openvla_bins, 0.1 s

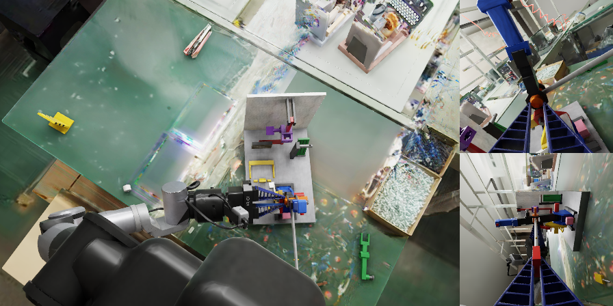R 181 346 919, -4 -96 26, 0 26 96, 10. L 138 129 979, 100 -3 1, 3 96 29, 20. Camera 1130, 0 -28 -96

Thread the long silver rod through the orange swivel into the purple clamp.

128 127 128 128 128 128 0 128 128 128 128 128 128 33
